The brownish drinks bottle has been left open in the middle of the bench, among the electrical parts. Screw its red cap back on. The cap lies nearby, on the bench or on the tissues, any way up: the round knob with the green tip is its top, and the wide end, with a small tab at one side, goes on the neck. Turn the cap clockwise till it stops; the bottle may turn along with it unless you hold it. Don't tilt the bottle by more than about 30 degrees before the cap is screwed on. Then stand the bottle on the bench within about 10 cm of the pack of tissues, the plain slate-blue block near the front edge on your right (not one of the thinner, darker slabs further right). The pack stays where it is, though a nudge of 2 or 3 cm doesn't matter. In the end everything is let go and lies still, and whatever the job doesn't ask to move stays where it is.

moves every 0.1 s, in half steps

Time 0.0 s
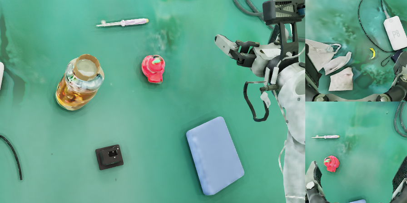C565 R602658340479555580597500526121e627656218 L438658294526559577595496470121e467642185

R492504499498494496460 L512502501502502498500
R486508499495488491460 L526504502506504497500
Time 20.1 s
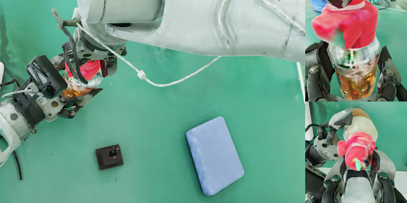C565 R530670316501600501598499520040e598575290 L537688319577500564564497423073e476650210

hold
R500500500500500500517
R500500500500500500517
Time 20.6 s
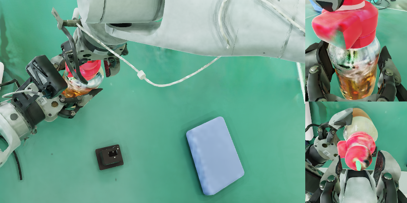C565 R530670316501600501598499520055e598575290 L537688319577500564564497423073e476650210

hold
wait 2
R500476502
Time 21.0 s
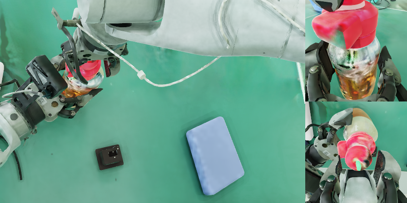C565 R530670316501600500598499520055e598575290 L537688319577500564564497423073e476650210

R502454502
R500432504
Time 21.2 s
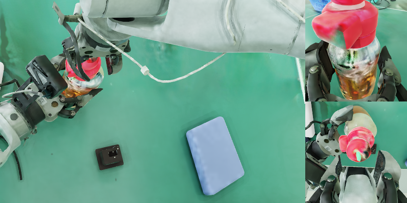C565 R530665315501600500598499520055e598572290 L537688319577500564564497423073e476650210

R502424504
R500420504e496428480
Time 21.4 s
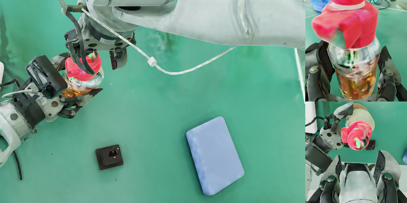C565 R530658315500600499598500520055e598566289 L537688319577500564564497423073e476650210

R501448506e490442479
R503448510 L506488497
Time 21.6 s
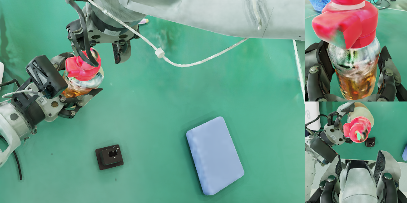C565 R530652316500600500598500520055e598561287 L537688319577501564564498423073e476650209

R504438504 L513478491
R500422504 L517468488
